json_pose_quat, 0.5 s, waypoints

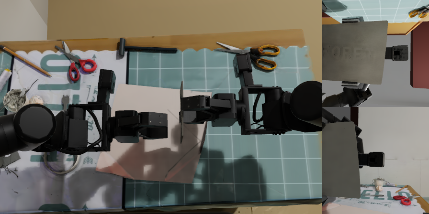R 353 -14 161, 0 100 0, 0 0 -100, 97. L 319 -5 161, 0 -100 0, 0 0 100, 107. Camera 160 9 872, 27 2 -96, -1 -100 -2
{"right": {"position": [0.353, -0.014, 0.161], "rotation": [0.707, -0.707, 0.000, 0.000], "gripper": 0.097}, "left": {"position": [0.319, -0.005, 0.161], "rotation": [0.707, 0.707, 0.002, 0.002], "gripper": 0.107}}

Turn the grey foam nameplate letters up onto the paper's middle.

{"right": {"rotation": [0.707, -0.707, 0.000, -0.001], "gripper": 0.093}, "left": {"position": [0.319, -0.039, 0.161]}}
